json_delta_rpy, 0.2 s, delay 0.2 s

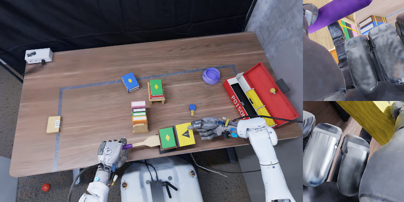R 388 -150 115, -10 99 -6, -28 3 96, 28, tips -51 -147 238, -49 -185 239, -25 -147 137, -3 -149 134, 15 -155 126. L 350 152 114, 30 -19 -94, 95 11 28, 15, tips -67 155 224, -70 181 226, -35 153 129, -16 156 127, 5 164 120. Camera 117 77 1038, 43 -8 -90, -18 -98 0

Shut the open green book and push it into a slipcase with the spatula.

{"right": {"position": {"x": 0.7, "y": -1.6, "z": 0.0}, "rotation": {"roll": -0.2, "pitch": 0.0, "yaw": 0.0}, "grip": 0.00}, "left": {"position": {"x": 0.3, "y": 2.3, "z": 1.5}, "rotation": {"roll": 0.0, "pitch": 0.4, "yaw": 0.0}, "grip": 0.00}}
